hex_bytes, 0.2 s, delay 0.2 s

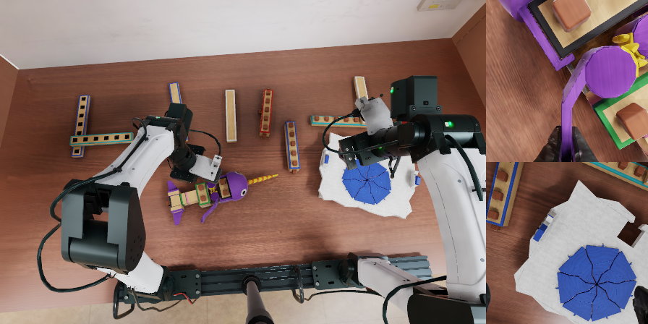R 279 574 234, -4 95 30, 95 -6 31, 96. L -127 734 214, 24 96 -12, -31 -4 -95, 5. Camera 786, 0 95 32, 100 0 0

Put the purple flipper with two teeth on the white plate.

8008008008008008000007EF7F583F7E18067EDFFF
